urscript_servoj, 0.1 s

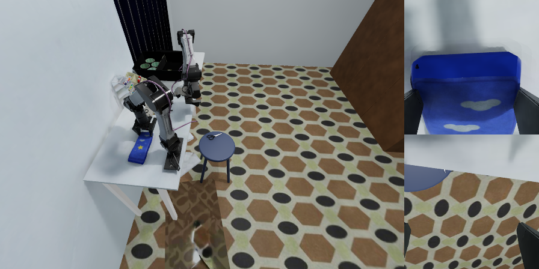R joints 107 95 60 -68 6 91, -82 -102 61, 16 -19 -97, 26 -94 23, 87. L joints -36 89 46 -45 4 58, 195 194 26, -1 -7 -100, -100 6 0, 71. Camera -197 831 846, 5 -63 -78, -100 -7 0
servoj([1.8646, 1.6595, 1.0391, -1.1782, 0.0994, 1.5888]) # right
rq_move(1) # right
servoj([-0.6252, 1.5608, 0.8026, -0.7799, 0.0615, 1.0095]) # left
rq_move(48) # left

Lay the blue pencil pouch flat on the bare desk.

servoj([2.0005, 1.7739, 1.0307, -1.0899, 0.1203, 1.6496]) # right
servoj([-0.6215, 1.5672, 0.8005, -0.7714, 0.0704, 1.0175]) # left
rq_move(167) # left
